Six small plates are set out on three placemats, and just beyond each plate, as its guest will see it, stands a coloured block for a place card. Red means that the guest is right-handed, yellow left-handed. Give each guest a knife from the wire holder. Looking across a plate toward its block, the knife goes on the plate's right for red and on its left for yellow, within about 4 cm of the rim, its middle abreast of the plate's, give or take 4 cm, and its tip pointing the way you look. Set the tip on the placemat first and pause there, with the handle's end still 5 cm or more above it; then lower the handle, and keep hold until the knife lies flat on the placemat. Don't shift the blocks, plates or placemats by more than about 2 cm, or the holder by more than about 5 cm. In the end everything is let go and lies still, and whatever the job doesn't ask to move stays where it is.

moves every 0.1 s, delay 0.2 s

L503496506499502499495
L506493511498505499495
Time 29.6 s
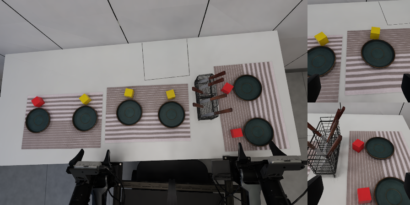C578 R577685250499551586600496504100 L426688243501558582600501497100

L513486522496509498490
L519480530496511497490
L520479531496511497490
L526481531496512496490
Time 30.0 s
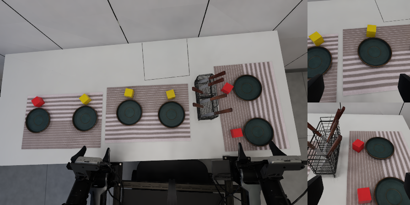C578 R577685250499551586600496504100 L429686248508563577600500490087

L530483531495513496490
L533484533495514496490
L524487523497510497490
L526490521497509498490
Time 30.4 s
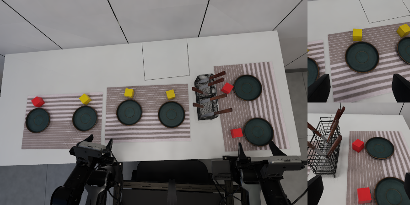C578 R577685250499551586600496504100 L437682258521568570597496476072

L531491522496510498490
L536492527494511498490
L525492521497507498490
L529494518497508497490
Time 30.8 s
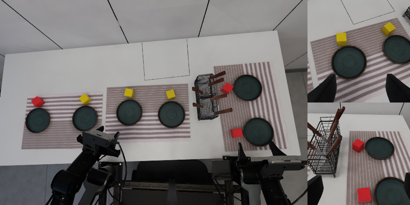C578 R577685250499551586600496504100 L446680264530572562593493464057

L535495517496511498490
L542496520495513498490
L531496515496509498490
L532497514497509499493
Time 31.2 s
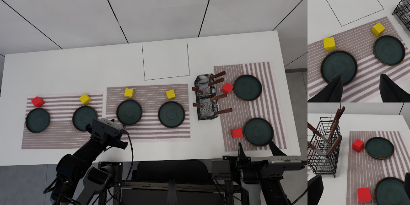C578 R577685250499551586600496504100 L455680270536576554589490455041

L537498514496511499500
L544497516496513499500
L533498512497510499500
L533500511498510499500
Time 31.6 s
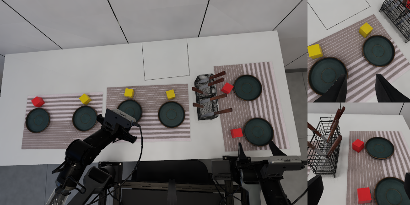C578 R577685250499551586600496504100 L465681275541579545583488445035

L537499511498511499500
L545500512498513499500
L534499509498510499500
L534500509499510499500
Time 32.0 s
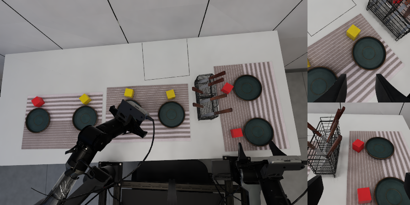C578 R577685250499551586600496504100 L476682279546581536576486436035

L538501509499511499500
L544503509499514500500
L533502506499510499500
L533502506499510499500
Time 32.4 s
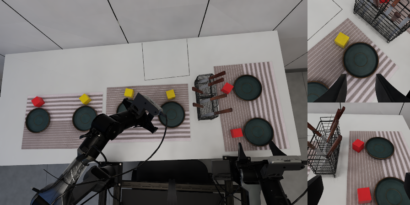C578 R577685250499551586600496504100 L487683283549582529567486427035

L537502506500512499500
L544503508500514499500
L532502504500510499500
L532503504500511499500
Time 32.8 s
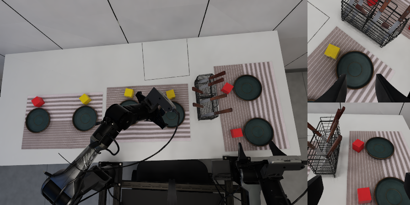C578 R577685250499551586600496504100 L498685286552582523557486419035

L537503505501512499500
L544504507502514499500
L532503503501510499500
L532504503501511498500
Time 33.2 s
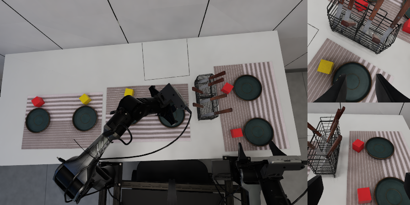C578 R577685250499551586600496504100 L509686289555582518547488412035

L536504505502512497500
L543505507503514497500
L532504503502510498500
L532505502503510498500
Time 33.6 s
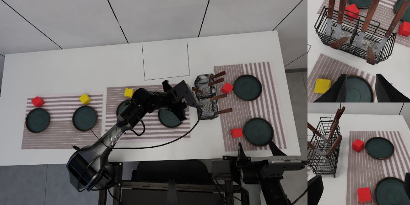C578 R577685250499551586600496504100 L520689293558580513535490407035

L536505504504512497500
L542506505505514496500
L531505502503510497500
L528505500502509497500
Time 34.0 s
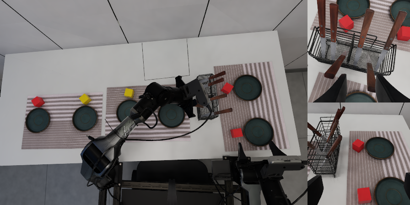C578 R577685250499551586600496504100 L531691296561579510523495403035

L526504499502508497500
L526503499503508497500
L523504498502507497500
L520503498502506497500
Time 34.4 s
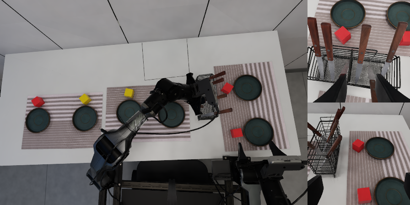C578 R577685250499551586600496504100 L539694297563577508514499401035

L516501498501505498500
L514500497501505498500
L513500496500504498500
L512500496500504498500
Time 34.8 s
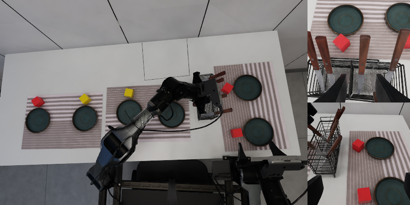C578 R577685250499551586600496504100 L544696298565576507509502400035

L512501496500504498500
L512501496500504498500
L509499495500503498500
L506498495
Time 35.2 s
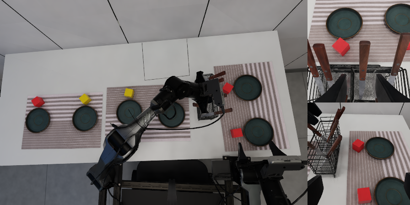C578 R577685250499551586600496504100 L546697299565575506505503400035

L505497495
L504497496
L504497496
L504497496
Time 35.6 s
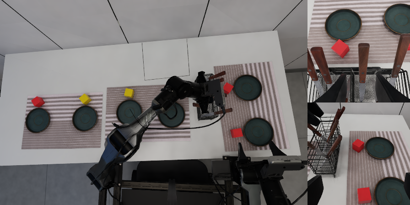C578 R577685250499551586600496504100 L547697299566575505504503400035

L504498496
L503499498
hold
hold
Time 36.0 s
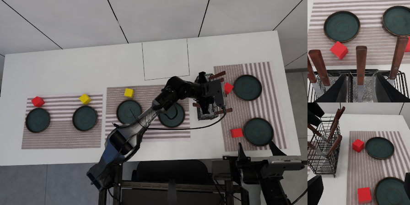C578 R577685250499551586600496504100 L548696298567574504504503400035

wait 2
L502503500
L505506500
L511511501
L517516501502500499500
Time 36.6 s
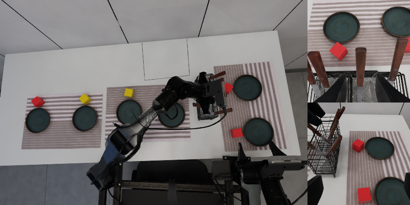C578 R577685250499551586600496504100 L549697298567574504503502400035

L517517501
L516515502
L512509503
L508504504
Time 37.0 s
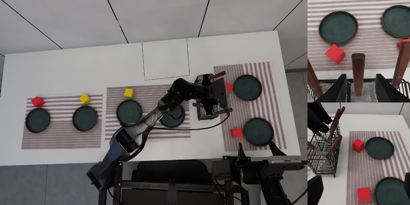C578 R577685250499551586600496504100 L554703297567574503502502400035

L504501505
L502499505
L501499505502499499495
L500499504502499499495
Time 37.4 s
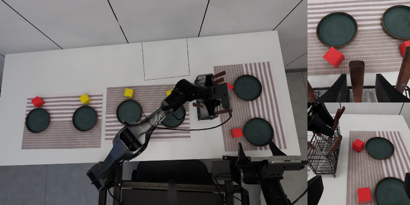C578 R577685250499551586600496504100 L555704297567574503502503400035

L500499504502499500490
L500500503501499500490
L499500502501499500490
L500500502501500500490
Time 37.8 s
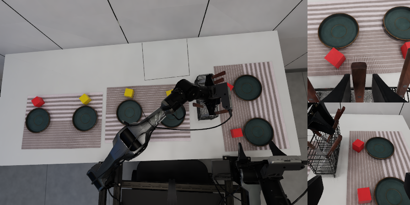C578 R577685250499551586600496504100 L556704297567574504502504400022

L500500501501500500491
L499500500500500500492
L499500500500500500495
L499500501500500500495
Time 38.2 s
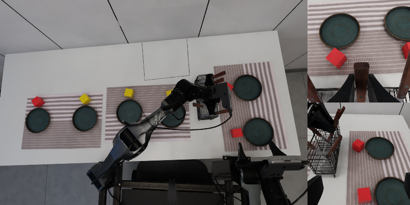C578 R577685250499551586600496504100 L556704298568574505503504400015

L499496500500500499505
L499491500500499498500
L497480500500498495500
L496468499500497491500
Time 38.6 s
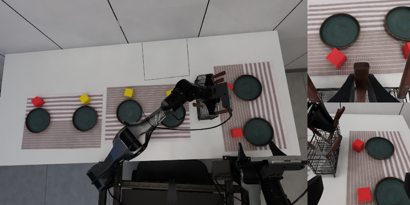C578 R577685250499551586600496504100 L556704298568573505503504400015

L495454499501496487500
L494445499501495484500
L492439500502494482500
L490437500502494481500
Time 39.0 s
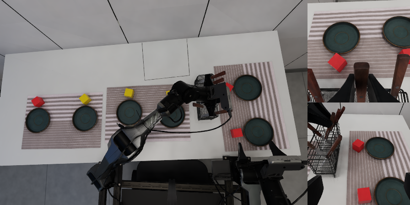C578 R577685250499551586600496504100 L555694296574566508506505400015

L488438499501494481500
L487439498501494482500
L489452499501495485500
L492464499500496489500
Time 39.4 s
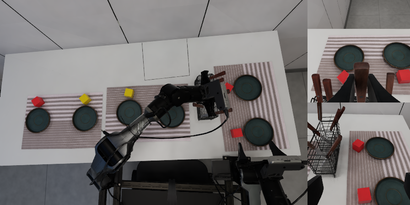C578 R577685250499551586600496504100 L551674296585550515513507401015

L495479500500497493500
L497490501499498496500
L498494501
L499495501
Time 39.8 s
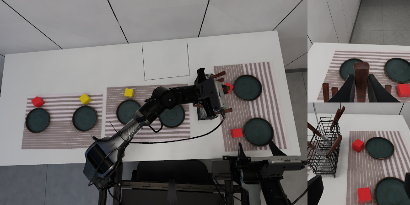C578 R577685250499551586600496504100 L549666296588543519518507402015

L499494501
L499494501
L499495501
L499496500
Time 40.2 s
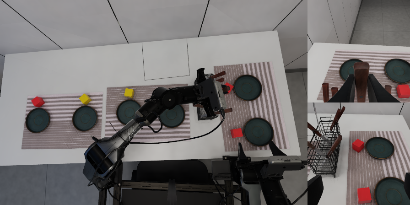C578 R577685250499551586600496504100 L549666296589542519518506402015

L500498500
hold
hold
hold
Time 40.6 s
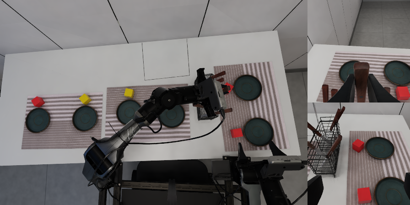C578 R577685250499551586600496504100 L549665295589541519518506402015

R502500502499501502495 L495498503498499500500
R504499504497503504495 L490496506496497500500
R508497509495507508490 L479493513492492499500
R512495513493511509490 L470490517488489498500
R511492512495510507490 L475494514490491499500
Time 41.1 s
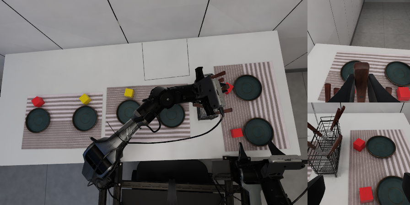C578 R577686250498554584600501501092 L547663298589541521522503403015

R511489516496511507490 L473495515489491499500
R511487521495512508490 L469497516487489499500
R509488520496511507490 L473498512488491500500
R508487524496512507490 L471498514488490499500
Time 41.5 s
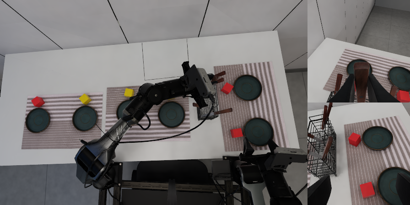C578 R580686254503563578599510488076 L537660304587540528535490407015

R506487528495513507490 L467498516488488499500
R505488526496511506490 L472500513489490500500
R502489530497513506490 L469501514489488500500
R498489535497515507490 L465502515488487499500
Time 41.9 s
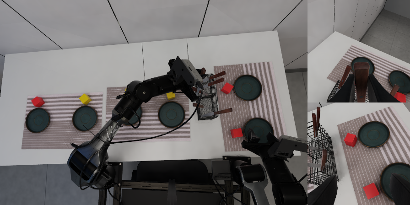C578 R581683262507570572595517474061 L526657310584541535547478414015

R498490532498515506490 L471503512489489499500
R496493533497516505490 L470503512489489499500
R490496535496515506490 L468505513488488499500
R489497532496513505490 L471505511489489500500
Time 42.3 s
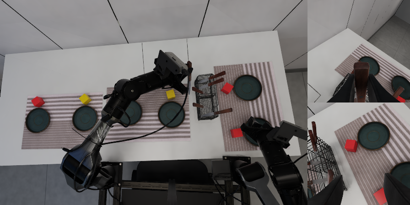C578 R580682271512574567589522459045 L516657315580543542558468425015

R486499532497514505493 L470506511490489500500
R483501534497514505500 L469507511490488500500
R483502534498515505500 L470508510490488499500
R481505533498515505500 L470508510490488499500
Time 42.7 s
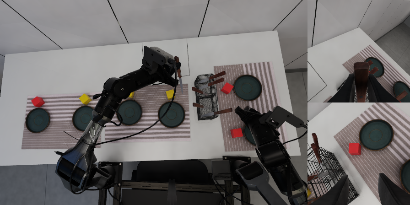C578 R574682282517578560579526445035 L506657319574547548566459438015

R479507533498515505500 L469509510490487499500
R479508533498515505500 L469509510490487499500
R478511532498515504500 L469509510490487500500
R477512532498515504500 L469510510490487500500
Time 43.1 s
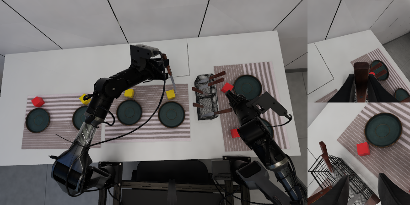C578 R566686293521582553567528431035 L495658322568550554573451453015

R476513532499515504500 L469510509490487499500
R477515531499515504500 L467512509490486499500
R477517530500515503500 L465512509490486499500
R480516526500514503500 L468512507491487499500
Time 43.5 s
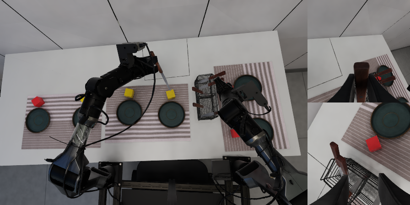C578 R557691303524585547552530420035 L485660326560553559578445470015

R484513521500511502500 L465513507490485499500
R488510517500509501500 L462514508489484499500
R493505511500506500500 L469512506491487499500
R498502506500504499500 L467513506492486499500
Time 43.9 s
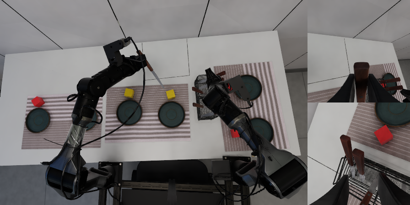C578 R550697310526586543540531414035 L473663329551558564580441490015

R501500503 L464515506491484499500
R502499502 L470512505493487500500
R502498501 L466513505492486499500
R502498501 L463515504492484499500
